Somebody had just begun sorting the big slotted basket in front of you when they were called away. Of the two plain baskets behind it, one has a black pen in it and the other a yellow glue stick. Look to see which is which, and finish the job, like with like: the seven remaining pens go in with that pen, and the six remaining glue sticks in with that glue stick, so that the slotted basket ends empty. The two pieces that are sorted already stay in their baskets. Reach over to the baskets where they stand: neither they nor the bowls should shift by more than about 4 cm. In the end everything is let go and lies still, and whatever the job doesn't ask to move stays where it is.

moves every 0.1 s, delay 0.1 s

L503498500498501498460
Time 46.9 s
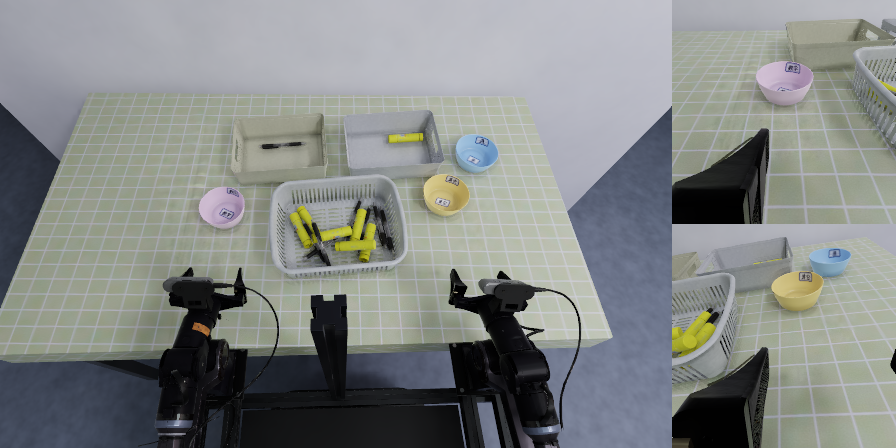C561 R567693328495539592599515500100 L425693332498538593600506500100

L506495500495501495460
L512490502489502490460
L517484504485503486461
L521481507483503484474
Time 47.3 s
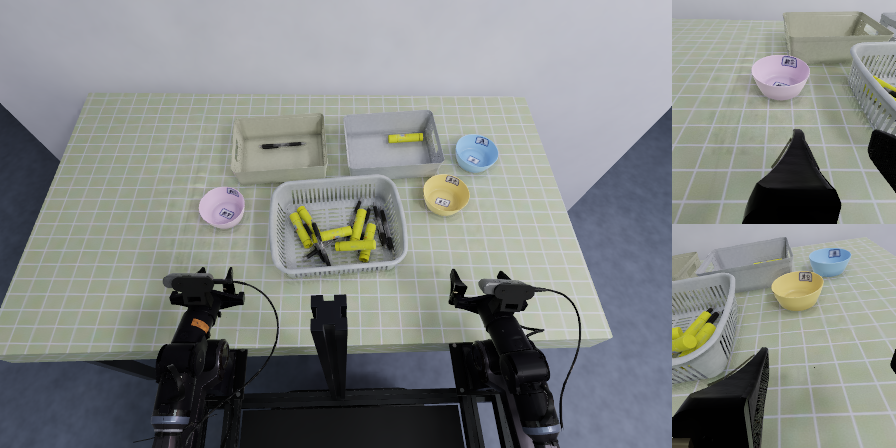C561 R567693328495539592599515500100 L427692332501545589600501499044

L522482509481502484491
L524484512479500486500
L526485514478499487500
L529486517478497489500
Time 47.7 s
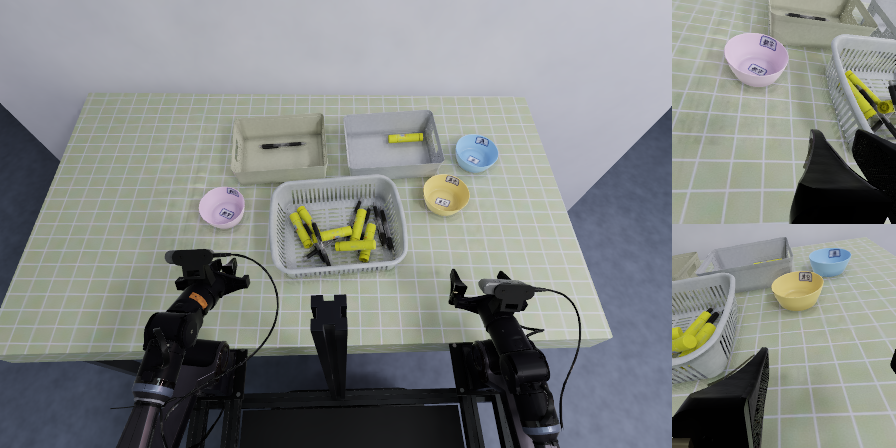C561 R567693328495539592599515500100 L434687335512563577599484497027

L529488519478494492500
L530491521479492495500
L533494521479493497500
L536499520481493500500
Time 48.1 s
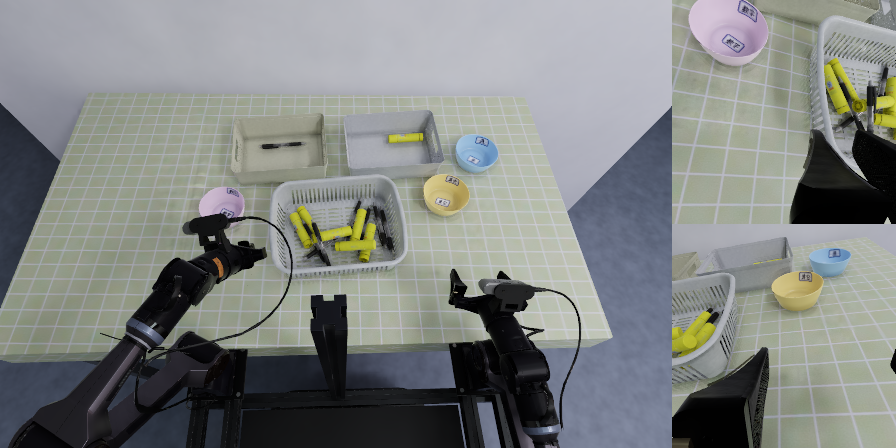C561 R567693328495539592599515500100 L445683341515579559597476507027

L536501519483492501500
L537504517486491503500
L537506516488491504500
L537509513490491505500
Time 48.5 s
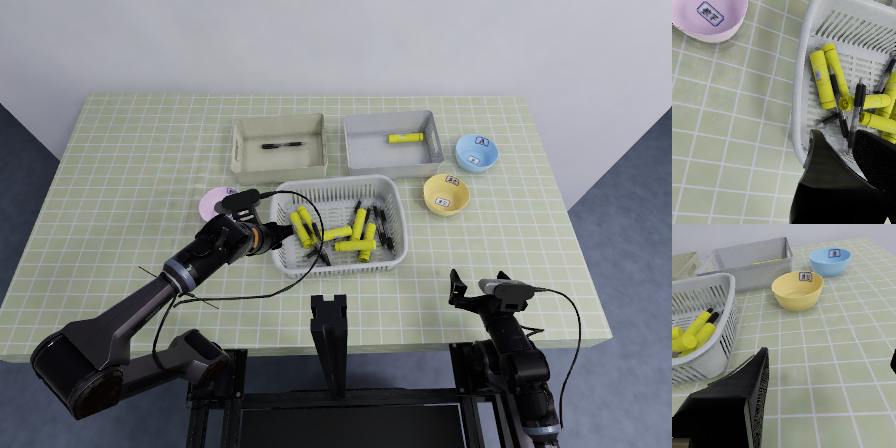C561 R567693328495539592599515500100 L457685346509590543596481519027

L537510511491491506500
L537512508493491506500
L534512506494492506500
L524509504496494505500
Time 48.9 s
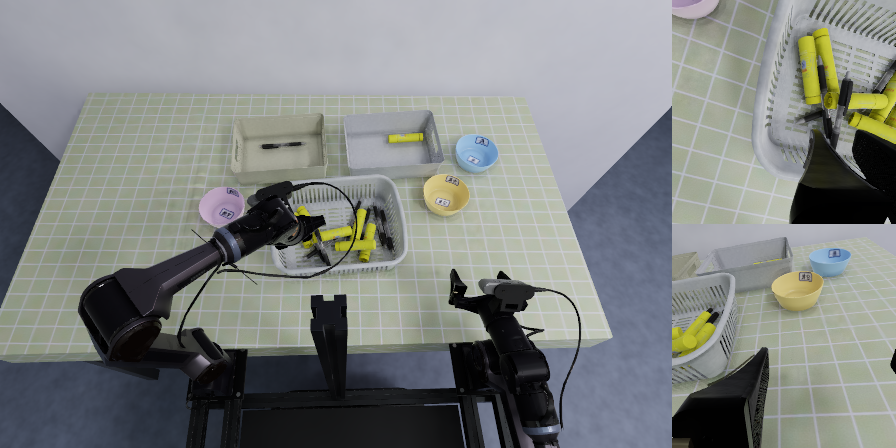C561 R567693328495539592599515500100 L470688349500594535595489529027

L520507503498495505500
L517507502499496505500
L516506501499496504500
L512505501499497503500
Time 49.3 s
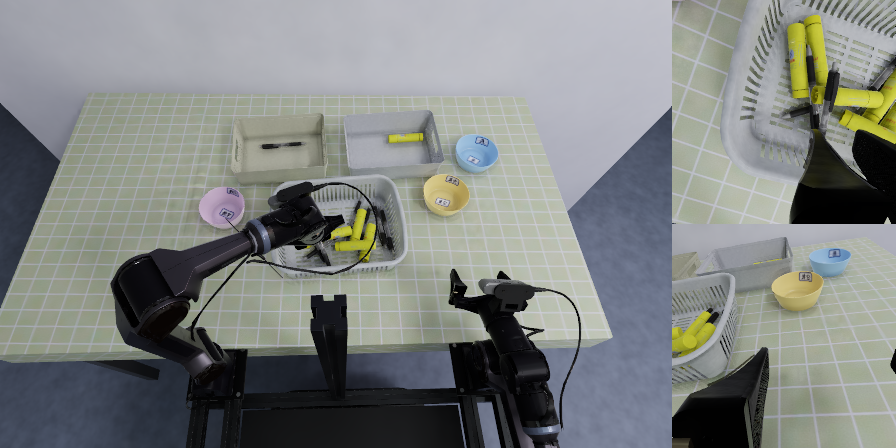C561 R567693328495539592599515500100 L478691350495595532594494534027

L510504501499497503500
L508503500500498503500
L508503500500498503500
L508503500500498503500
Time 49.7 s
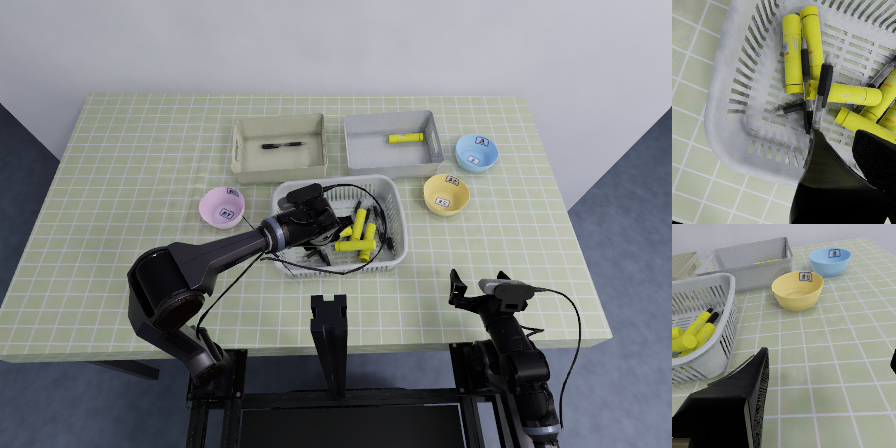C561 R567693328495539592599515500100 L481693350492595531593496536027

L506502501
L505502501
L505501500500499502500
L503501500
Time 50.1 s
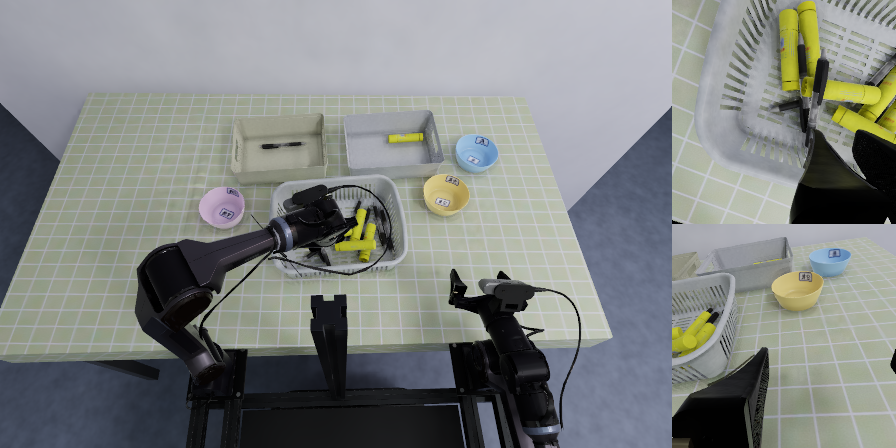C561 R567693328495539592599515500100 L483694350490595530593498538027

hold
hold
hold
hold
hold
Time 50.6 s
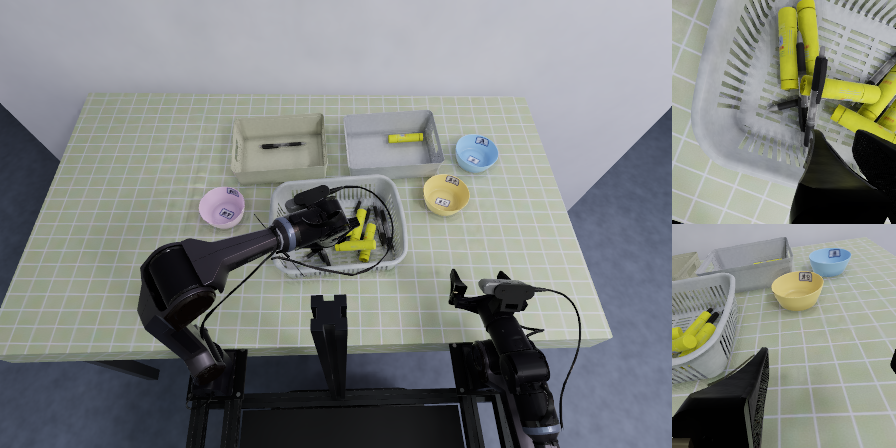C561 R567693328495539592599515500100 L484695350489595530593498538027

hold
hold
hold
hold
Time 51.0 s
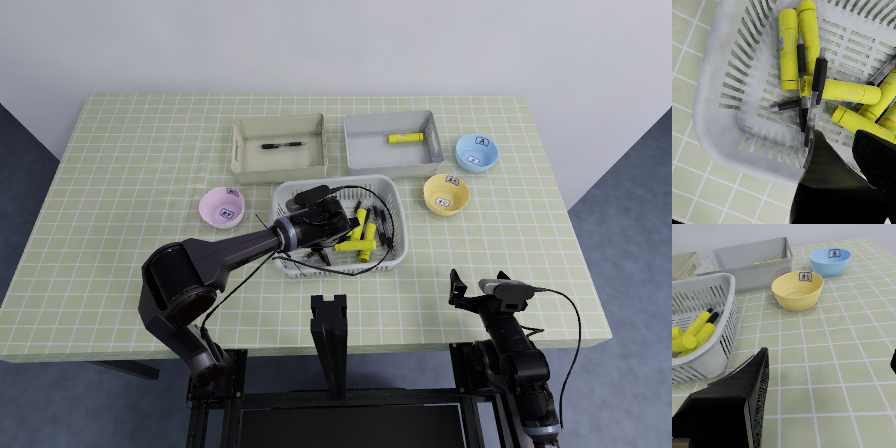C561 R567693328495539592599515500100 L484695350488595530592499538027

L500505501
L499510501
L498522503501500501500
L496533504
L496537506
L496536508501500500500
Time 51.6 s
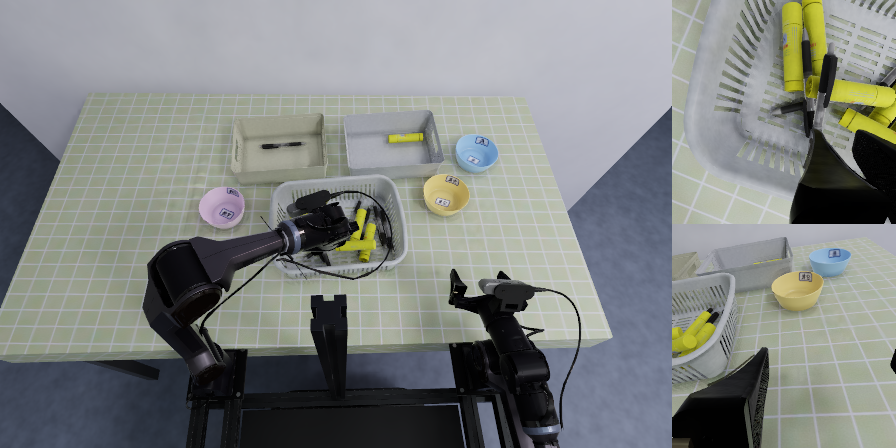C561 R567693328495539592599515500100 L483701350486594531592501538027

L497531508
L496527508
L496522506
L497518505
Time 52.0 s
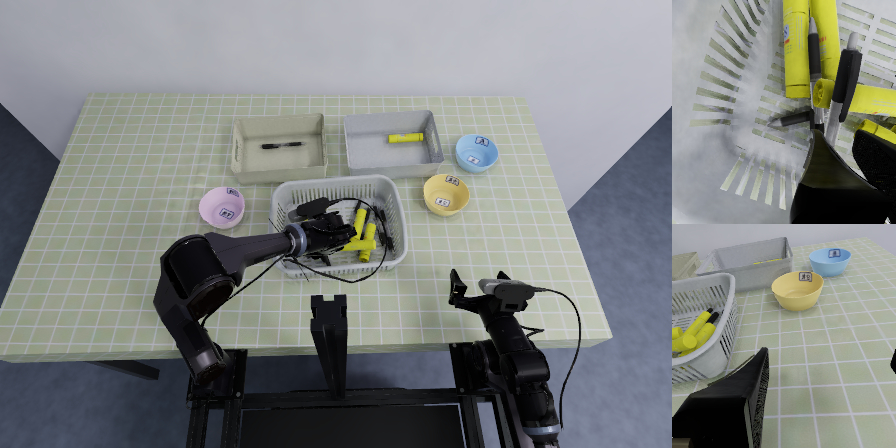C561 R567693328495539592599515500100 L482710353486594531592501539027

L497514503
L497511502
L497507501
L498505501
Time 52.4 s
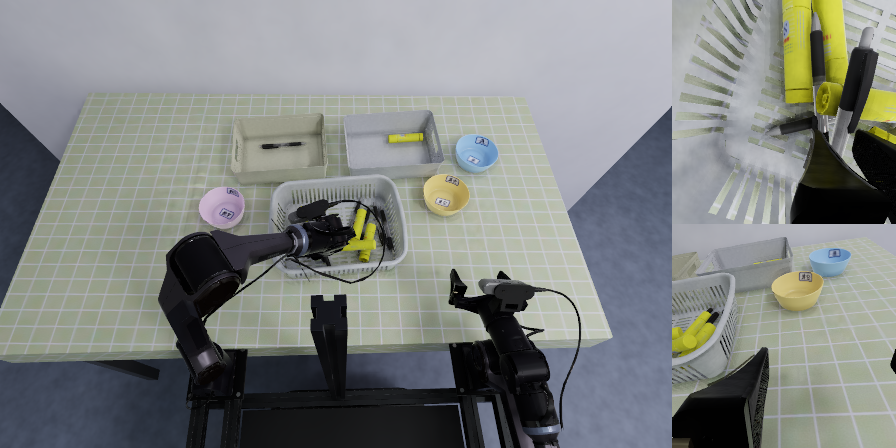C561 R567693328495539592599515500100 L482714354486594532592501538027

L498503500499499500478
L498503500499499500478
L498502500499500500491
L499501500
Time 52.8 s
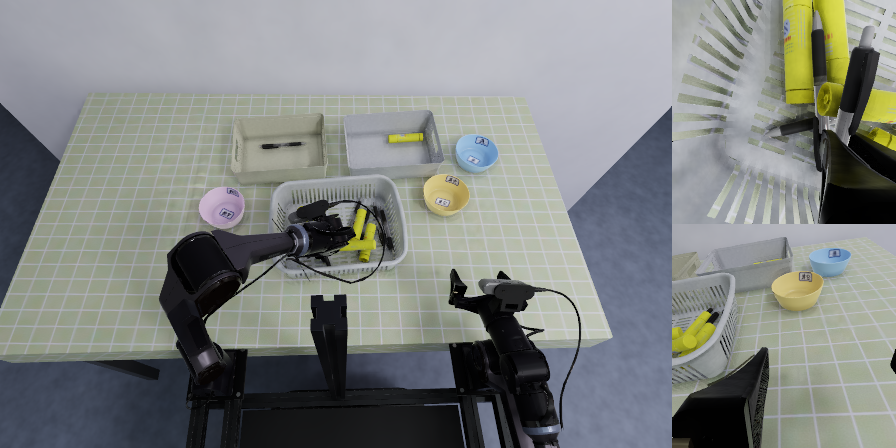C561 R567693328495539592599515500100 L482714354486594532592501538009

L499497500
L500493500
L500482500
L501471500499500498491
L500461500497499496491
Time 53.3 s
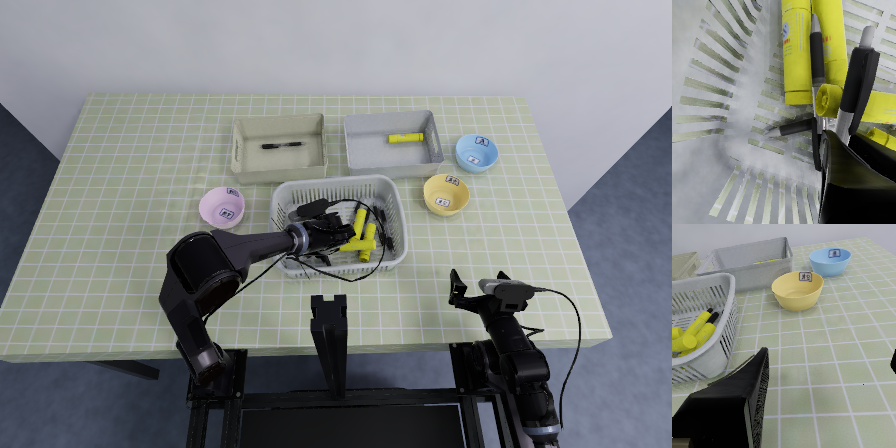C561 R567693328495539592599515500100 L482712354486594531592501538009

L501456500495500494491
L502456500493500493491
L502457500492501493491
L501467499494501494491
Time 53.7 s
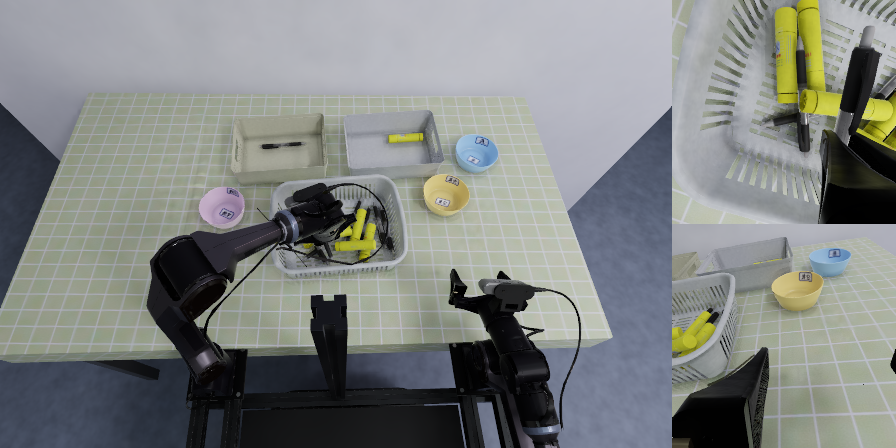C561 R567693328495539592599515500100 L483700355492596526592498539009

L501475498495501496491
L500484498497501497491
L500490498
L500493498
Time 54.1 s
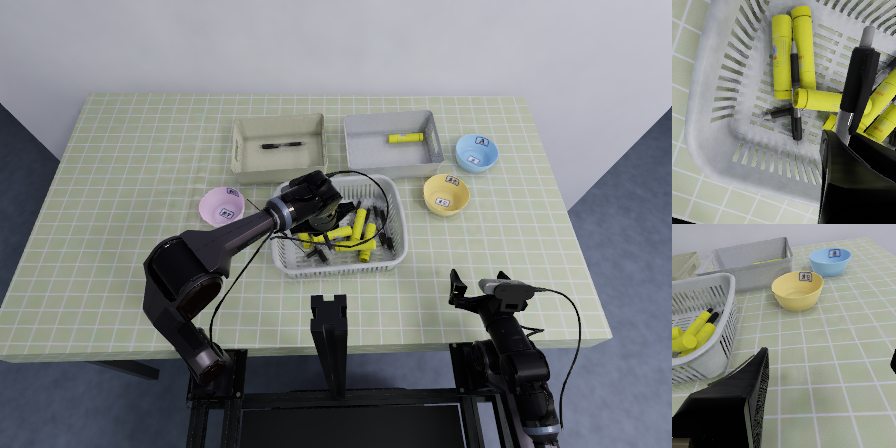C561 R567693328495539592599515500100 L483694356495598521592496539009

L500493498
L500494498
L500494498
L500494499
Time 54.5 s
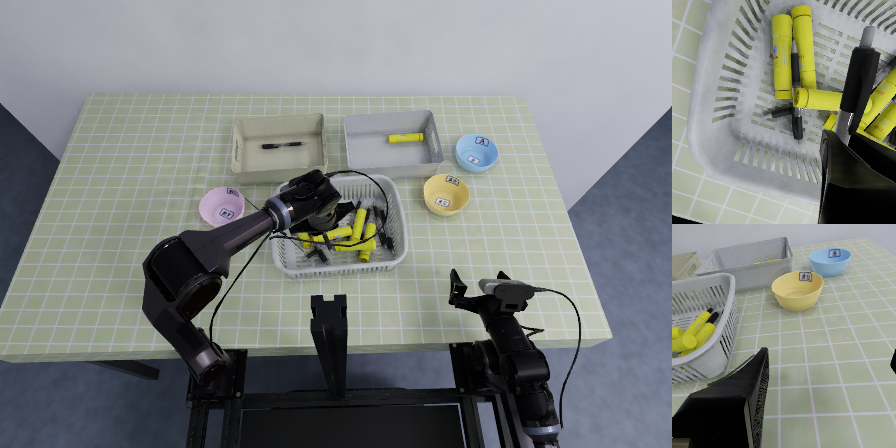C561 R567693328495539592599515500100 L483693356496598521592496538009

L500496499
hold
hold
hold
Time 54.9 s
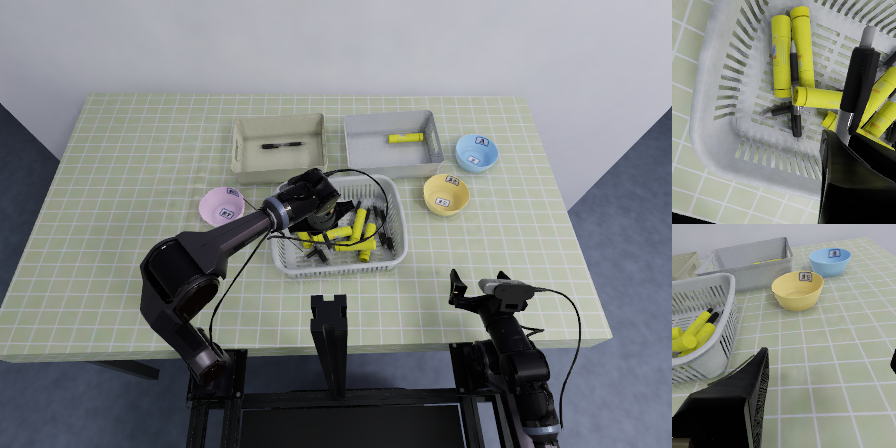C561 R567693328495539592599515500100 L483692356497598521592495538009

hold
L498500506501498500491
L495500512502496499491
L491501524503491497491
L487502534504488496491
R498496500498498498460 L486503540505486495491
R496493499496496496460 L488504542506486494491
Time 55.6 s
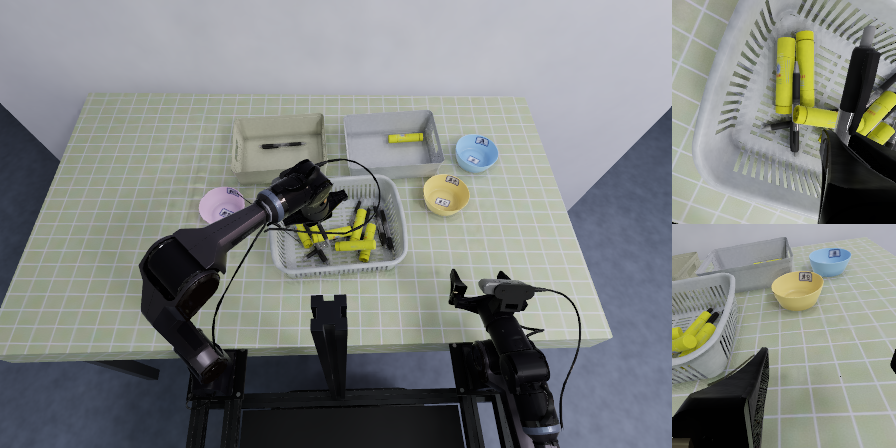C561 R567693328494539592599515500093 L479691363497597523588492546009

R492486500492492491460 L488504543506486494491
R489480501489488487472 L488504543506486493491
R486477504488486485485 L487504543506486493491
R485477506488485484495 L488504543506486493491
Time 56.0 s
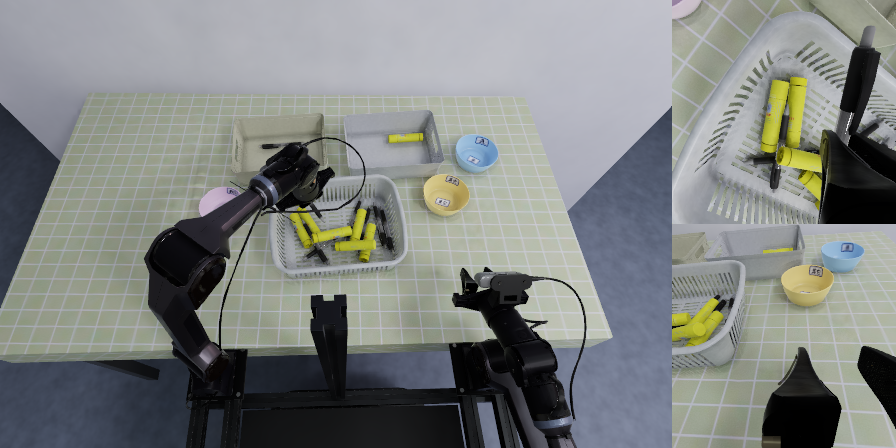C561 R564689328489548587599508508041 L474691376498596529579484559009

R484480508488484483500 L488504543505486493491
R484482510488484483500 L488504543505486492491
R482484513488483483500 L487504543505486492491
R481485514488483484500 L487504543506486492491
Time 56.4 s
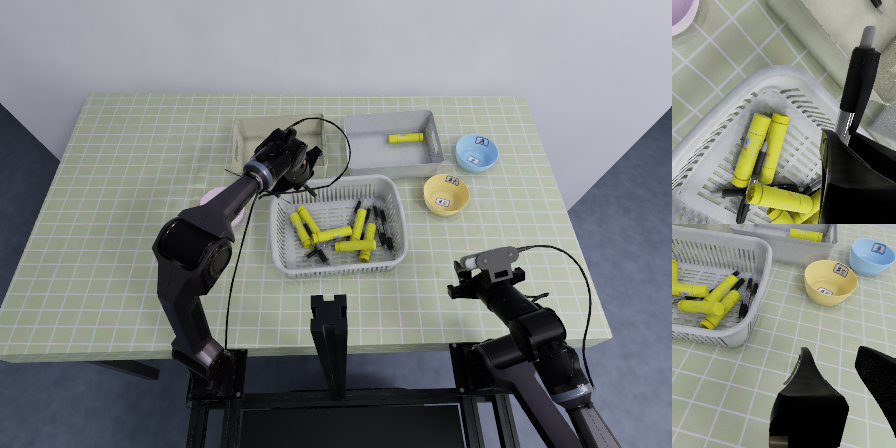C561 R558682331484562577596493526039 L469691389500594533568475569009

R478488515488482485500 L487504544506486492491
R476490516488482486500 L487504544506486492491
R474493517489481486500 L486504544505486491491
R473495518489481486500 L486504544505486491491
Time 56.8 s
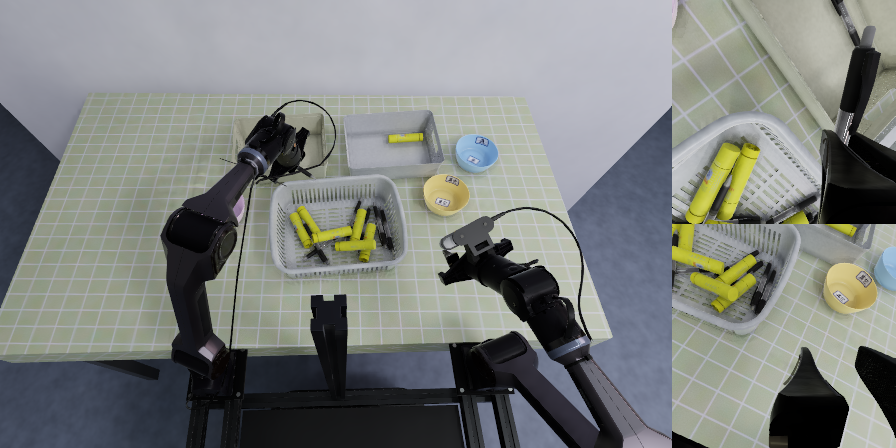C561 R551678337482575564588483545039 L464692403502592539554467577009

R472498518489481487500 L486503543505486491491
R471500518489481487500 L486503543506487491491
R469503518489480488500 L486505543506487491491
R468506517489480488500 L486506543505487491491
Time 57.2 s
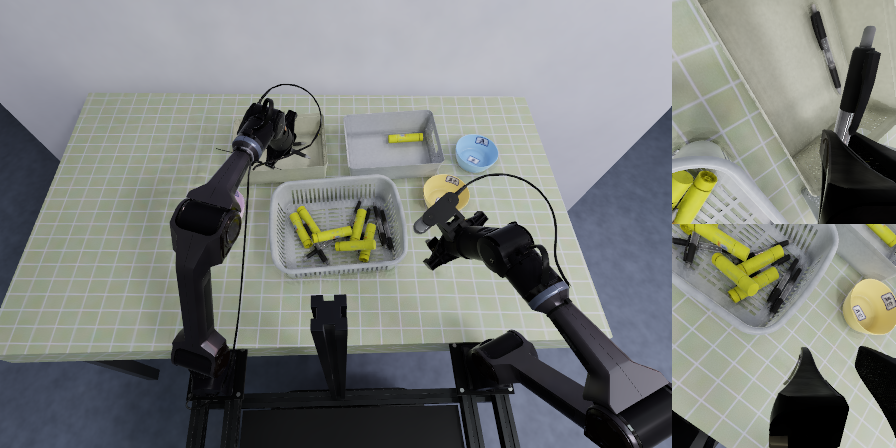C561 R542677343481584550573478565039 L459692416504590543538459583009

R467510516489479488500 L487510543505487490491
R466513515489480488500 L487514541504487490491
R465515514490479489500 L488522537504486490491
R465517513489480489500 L489527535503486490491
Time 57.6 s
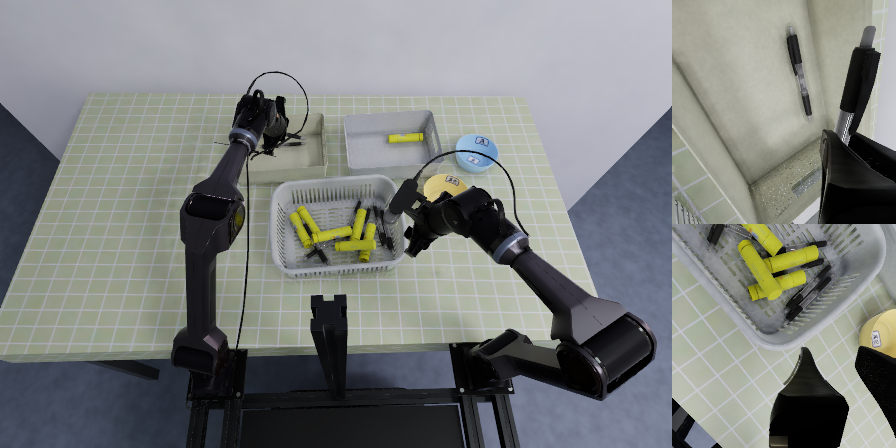C561 R531681350483592534554479582039 L455695430506587549521451584009

R466520511489480490500 L492533531504487490491
R468520508490481491500 L494533528505488490491
R477515504493486494500 L497525521504491493491
R482513502494489495500 L499521516504493494491
